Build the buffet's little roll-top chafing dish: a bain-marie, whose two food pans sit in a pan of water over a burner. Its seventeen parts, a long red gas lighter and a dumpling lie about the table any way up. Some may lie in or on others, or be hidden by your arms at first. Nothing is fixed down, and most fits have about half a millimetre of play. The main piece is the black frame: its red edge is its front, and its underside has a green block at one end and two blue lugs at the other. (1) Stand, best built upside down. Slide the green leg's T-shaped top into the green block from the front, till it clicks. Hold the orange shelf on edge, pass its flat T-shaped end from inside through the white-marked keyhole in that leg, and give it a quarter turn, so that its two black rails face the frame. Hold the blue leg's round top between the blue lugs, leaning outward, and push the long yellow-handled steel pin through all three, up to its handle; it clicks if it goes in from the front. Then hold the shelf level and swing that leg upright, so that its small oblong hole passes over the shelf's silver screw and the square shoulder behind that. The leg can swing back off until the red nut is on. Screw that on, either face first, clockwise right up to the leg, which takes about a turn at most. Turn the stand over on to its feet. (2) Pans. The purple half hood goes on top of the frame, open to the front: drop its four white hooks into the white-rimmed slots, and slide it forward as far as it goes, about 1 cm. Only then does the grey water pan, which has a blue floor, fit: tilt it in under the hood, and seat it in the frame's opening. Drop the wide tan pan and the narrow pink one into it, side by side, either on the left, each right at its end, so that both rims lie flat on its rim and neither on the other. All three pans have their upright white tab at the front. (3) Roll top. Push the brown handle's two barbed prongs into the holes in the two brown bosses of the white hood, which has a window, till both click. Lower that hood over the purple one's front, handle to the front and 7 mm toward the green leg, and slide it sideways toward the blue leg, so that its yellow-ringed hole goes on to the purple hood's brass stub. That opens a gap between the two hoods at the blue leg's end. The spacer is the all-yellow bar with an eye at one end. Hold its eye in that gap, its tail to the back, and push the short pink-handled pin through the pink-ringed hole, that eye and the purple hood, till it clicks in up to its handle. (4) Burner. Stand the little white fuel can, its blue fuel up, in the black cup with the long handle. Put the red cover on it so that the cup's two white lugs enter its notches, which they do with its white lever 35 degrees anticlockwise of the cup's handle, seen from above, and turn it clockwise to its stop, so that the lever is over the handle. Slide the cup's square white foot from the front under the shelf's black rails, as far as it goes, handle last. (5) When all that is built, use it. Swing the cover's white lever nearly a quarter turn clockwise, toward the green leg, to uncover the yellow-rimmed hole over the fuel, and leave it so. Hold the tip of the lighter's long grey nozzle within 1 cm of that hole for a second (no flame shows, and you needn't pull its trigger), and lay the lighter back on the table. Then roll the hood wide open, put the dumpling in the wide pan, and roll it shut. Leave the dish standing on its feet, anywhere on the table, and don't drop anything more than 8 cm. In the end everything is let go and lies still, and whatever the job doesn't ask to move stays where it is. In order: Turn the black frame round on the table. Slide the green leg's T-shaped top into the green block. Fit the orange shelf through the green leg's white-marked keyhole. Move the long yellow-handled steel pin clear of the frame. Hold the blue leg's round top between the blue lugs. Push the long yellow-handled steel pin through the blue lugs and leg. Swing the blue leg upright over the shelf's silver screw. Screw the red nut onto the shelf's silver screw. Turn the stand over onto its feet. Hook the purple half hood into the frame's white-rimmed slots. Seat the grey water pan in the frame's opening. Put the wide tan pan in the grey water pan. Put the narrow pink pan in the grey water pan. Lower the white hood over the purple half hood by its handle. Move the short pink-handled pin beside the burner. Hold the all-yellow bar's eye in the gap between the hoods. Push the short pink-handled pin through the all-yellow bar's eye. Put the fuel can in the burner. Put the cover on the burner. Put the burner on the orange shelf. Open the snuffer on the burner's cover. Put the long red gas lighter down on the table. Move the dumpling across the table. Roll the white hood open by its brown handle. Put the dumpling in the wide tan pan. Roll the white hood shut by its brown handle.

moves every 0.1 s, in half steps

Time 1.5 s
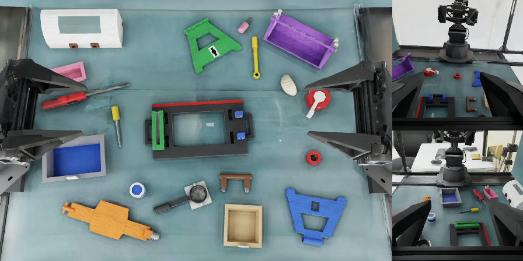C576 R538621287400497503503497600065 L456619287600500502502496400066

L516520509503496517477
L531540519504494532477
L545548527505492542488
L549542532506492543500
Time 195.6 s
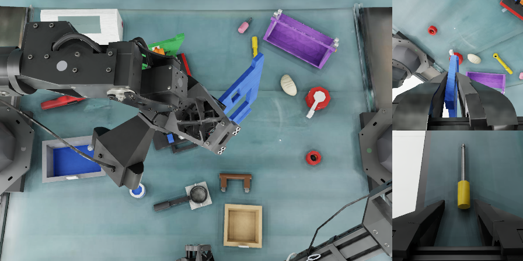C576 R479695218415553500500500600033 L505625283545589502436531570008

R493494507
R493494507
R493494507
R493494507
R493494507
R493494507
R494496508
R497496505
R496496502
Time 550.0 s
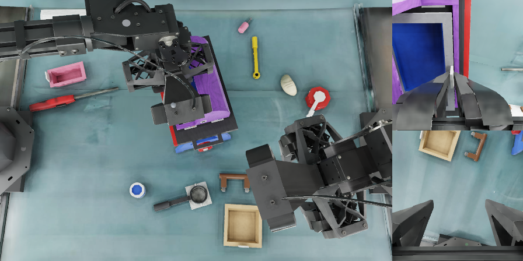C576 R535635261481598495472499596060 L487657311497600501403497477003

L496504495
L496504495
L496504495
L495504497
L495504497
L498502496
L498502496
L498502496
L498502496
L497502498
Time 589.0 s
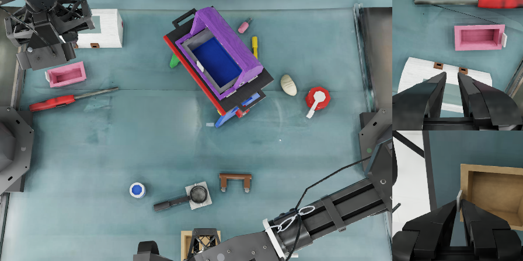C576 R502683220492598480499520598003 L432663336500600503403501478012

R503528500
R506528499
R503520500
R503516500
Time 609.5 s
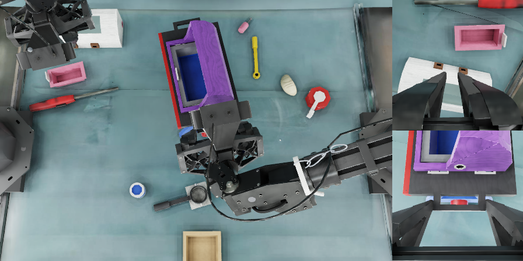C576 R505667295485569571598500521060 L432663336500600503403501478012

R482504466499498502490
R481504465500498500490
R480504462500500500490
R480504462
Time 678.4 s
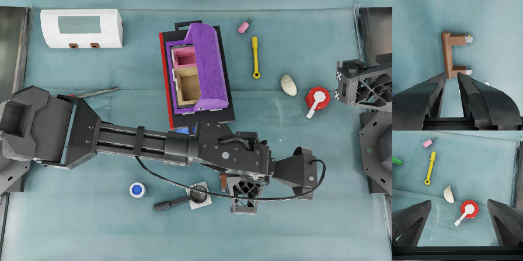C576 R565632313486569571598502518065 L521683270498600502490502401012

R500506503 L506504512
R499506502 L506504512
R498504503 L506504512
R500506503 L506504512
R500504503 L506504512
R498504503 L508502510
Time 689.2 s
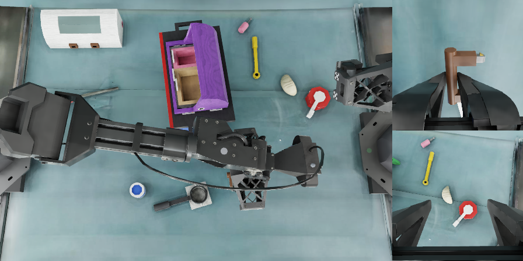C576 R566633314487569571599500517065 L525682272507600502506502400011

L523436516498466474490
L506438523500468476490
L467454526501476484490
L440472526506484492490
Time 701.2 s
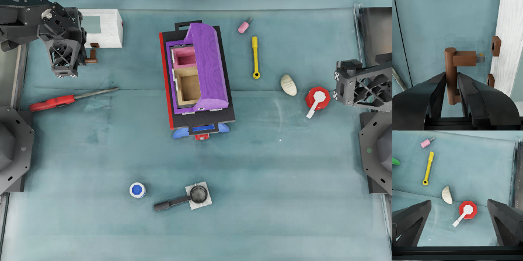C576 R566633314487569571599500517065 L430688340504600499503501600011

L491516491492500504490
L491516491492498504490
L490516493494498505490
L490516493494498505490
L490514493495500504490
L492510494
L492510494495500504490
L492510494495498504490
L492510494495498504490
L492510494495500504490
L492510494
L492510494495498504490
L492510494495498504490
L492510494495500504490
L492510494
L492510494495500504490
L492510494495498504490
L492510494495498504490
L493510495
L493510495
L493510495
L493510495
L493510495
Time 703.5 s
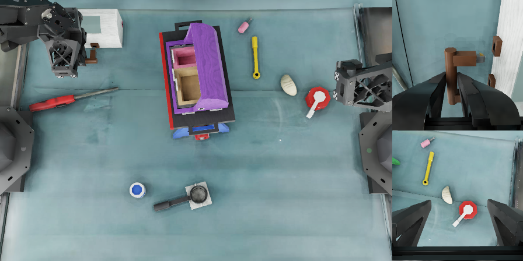C576 R566633314487569571599500517065 L430689340503600499503501600011

L493508495
L494506498
L494506498
L497506498
L496510502
L497516505494500501490
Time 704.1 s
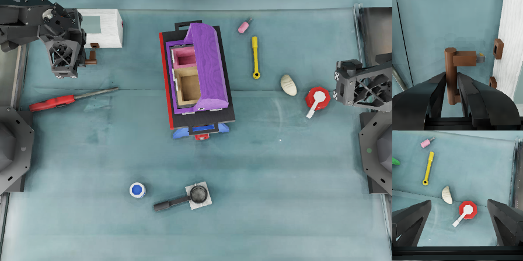C576 R566633314487569571599500517065 L430690340503600497503503600011

L497518508
L498516513494500498490
L502514514
L504508512
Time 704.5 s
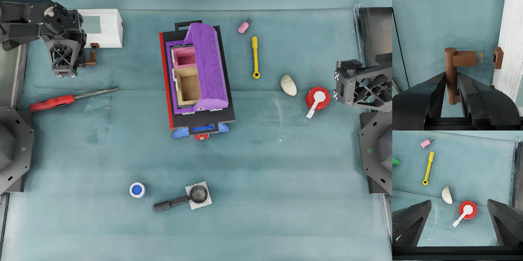C576 R566633314487569571599500517065 L429692341503600494503506600011

L504504508
L503502507
L504500508
L501502506
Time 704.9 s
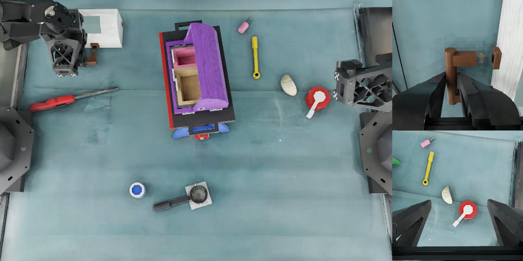C576 R566633314487569571599500517065 L429693341503600494503506600011

L502500504
L502500504
L502500504
L502500504
L502500504
L502500504
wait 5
L499500502499500502490
L498498503500500503490
L498498503
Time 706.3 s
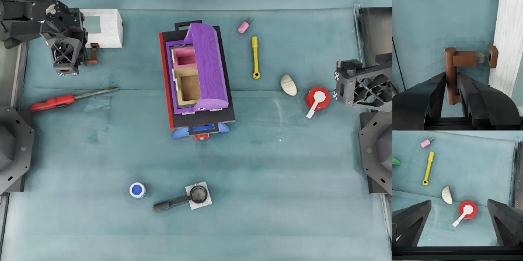C576 R566633314487569571599500517065 L429692342503600494503506600011

hold
hold
hold
hold
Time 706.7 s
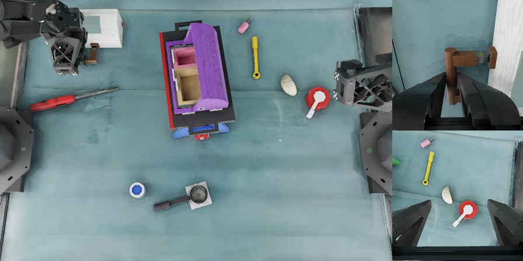C576 R566633314487569571599500517065 L429692342502600494503505600011

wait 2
L502498501
L503498507500500503490
L501498508
L501500508
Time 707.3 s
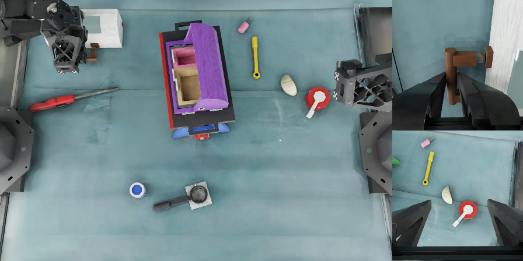C576 R566633314487569571599500517065 L429692343501600495502505600011

L500500507
L500500510
L498500506
L498500506
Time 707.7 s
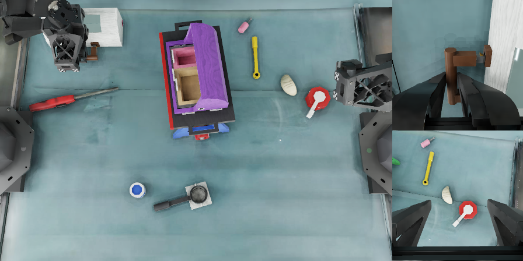C576 R566633314487569571599500517065 L429692344501600495502505600011

hold
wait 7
L501502498
L501506498
L502506501
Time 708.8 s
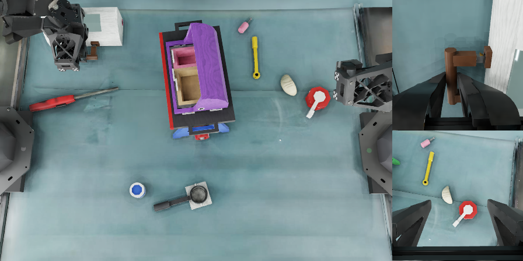C576 R566633314487569571599500517065 L429692345501600494502506600011

L502504504
L501502506
L500502507
L501500506
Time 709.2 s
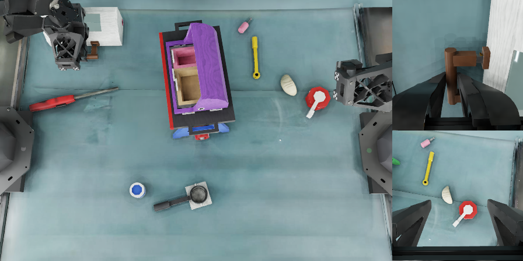C576 R566633314487569571599500517065 L429693345501600494502506600011

hold
hold
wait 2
L501500506
L499500512
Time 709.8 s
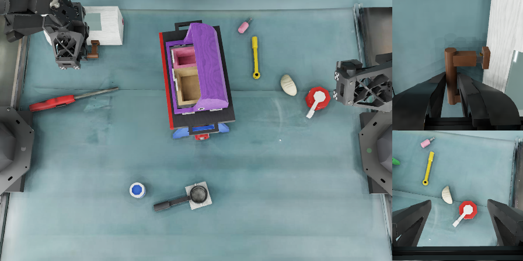C576 R566633314487569571599500517065 L429693346501600495502505600011

L499500516
L499500519
L500500517
L502500518
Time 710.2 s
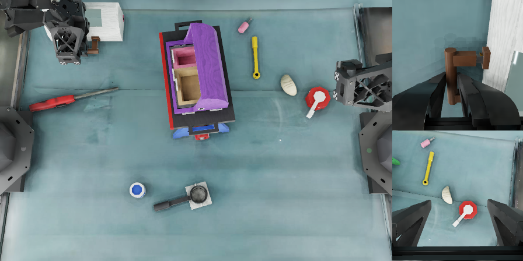C576 R566633314487569571599500517065 L429693349501600494502505600011

L500500517
L499500519
L499500519
L499500519
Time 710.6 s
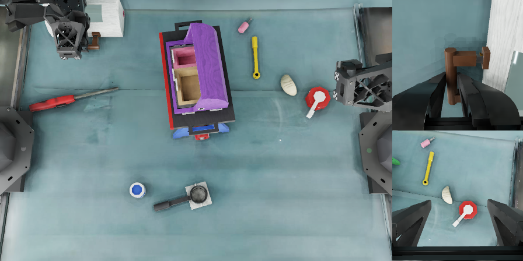C576 R566633314487569571599500517065 L429693352501600494503506600011

L499500512
L498500513
L499498516
L499500512
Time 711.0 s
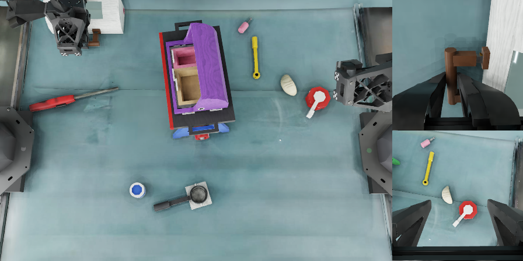C576 R566633314487569571599500517065 L429693354501600494503506600011

L498500506
hold
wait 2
L500500507
L500500514
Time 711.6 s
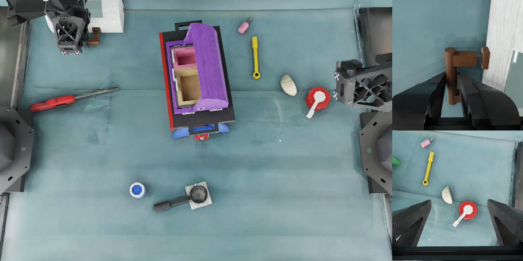C576 R566633314487569571599500517065 L429693355501600494503506600011

L499500512
L498500513
L497500518
L499500516
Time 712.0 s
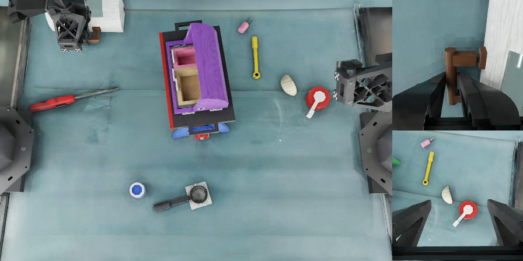C576 R566633314487569571599500517065 L429693356500600494503506600011

L498498510
L500498507
L500498507
L500498507
L498498506
L498498506
L498498506
L498498506
L498498506
L498498506
L498498506
L498498506
L498498506
L500500510503502502490
L501504513502504504490
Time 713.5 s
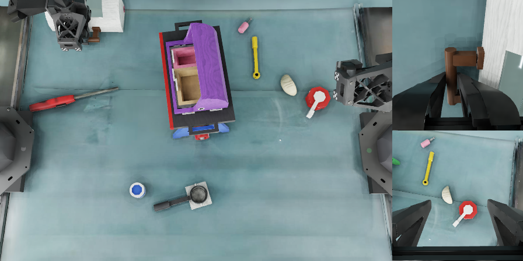C576 R566633314487569571599500517065 L429693357499600493504507600011

L500502517503508502490
L501502520504508501490
L501500516504502501490
L502498514506498499490
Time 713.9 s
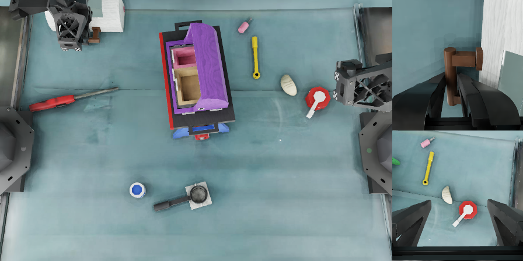C576 R566633314487569571599500517065 L429694357498600492507508599010

L502498514
L502498514
L502498514
L502498514
L502498514
L502498514
L502498514
L502498514
L502498514
L502498514
L502498514
L502498514
L502498514
L502498504
L502500494
L501502488
L503502482
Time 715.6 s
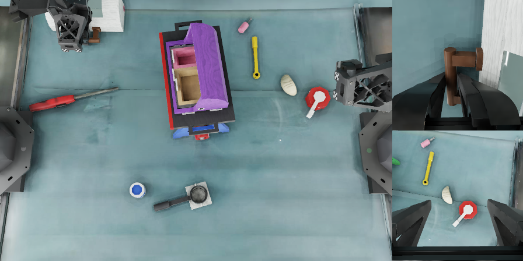C576 R566633314487569571599500517065 L429694357498600495506505600010

L502500477
L502500472
L500502468
L501502467
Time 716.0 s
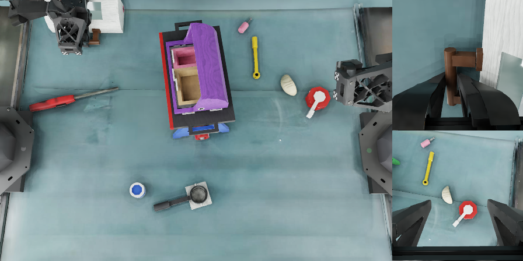C576 R566633314487569571599500517065 L429694356499600496505504600010

L502502470
L501500474
L500500478
L502500480
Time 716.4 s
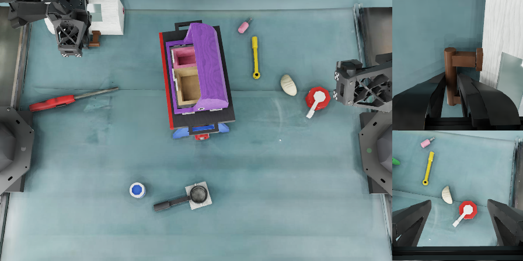C576 R566633314487569571599500517065 L429694355499600497505503600010

L501500481
L501500481
L501500481
L501500481
L501500481
L503500485
L501500491
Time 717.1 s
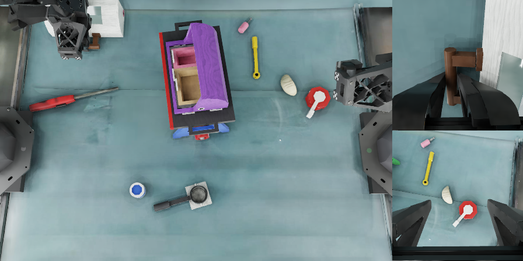C576 R566633314487569571599500517065 L429694353499600496505504600010

L502500494
L501502496
L501502496
hold
L501502496
L501502496
L501502496
L501502496
hold
R474502516496484499495 L499482494
R448504532491466499495 L499462492
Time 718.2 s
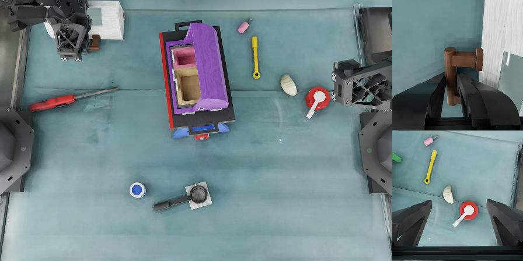C576 R563633315484570569597499524062 L429693351498600495506505600010

R436502546489460502500 L502440490500506500490
R430496548488458504500 L501426491501510498490
R429494546488460504500 L506420485501524498490
R430494541488460506500 L511416481501534498490
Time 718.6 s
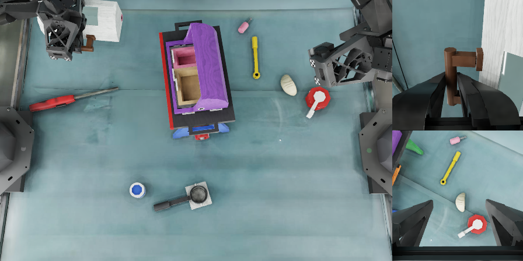C576 R552635323469576557587498549060 L429683346496600492516509598010

R449494528491474506500 L511436491504528498490
R450490526493476507500 L513438492504528498490
R448490522491472506500 L511438491504528498490
R451490524491474506500 L511438491505526496490
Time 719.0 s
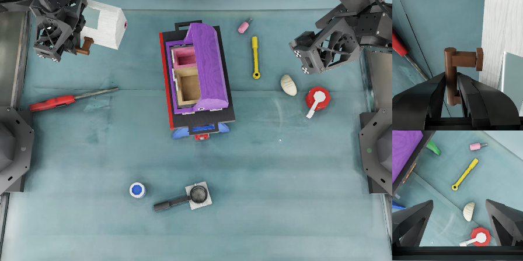C576 R544637328461579547577500564060 L430674340495599491533510594010

R469488517493486507500 L513456499505518496490
R470488511494488508500 L512462504505514496490
R470486511495486507500 L509466504504514498490
R471486514495486507500 L511464505505514496490
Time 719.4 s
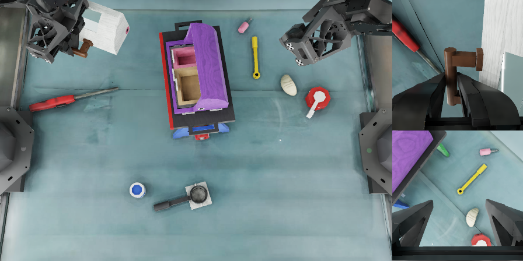C576 R540637330457581540570503571060 L431669337494599491542511590010

R475486512497490508500 L511468505505512496490
R477486508497492508500 L510470507505510496490
R478484507497492508500 L510470510505510496490
R480484508498492506500 L510470510505510496490
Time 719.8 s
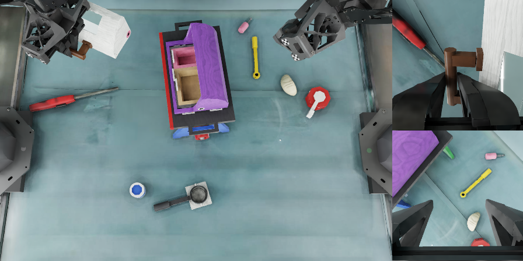C576 R537638332455582535566505575060 L431666335493599491548511587010

R481484509498492506500 L510472510505508496490
R483484507498494506500 L510474510505506496490
R486482502500498507500 L510480514507504497490
R490482500500500507500 L509484516507502497490
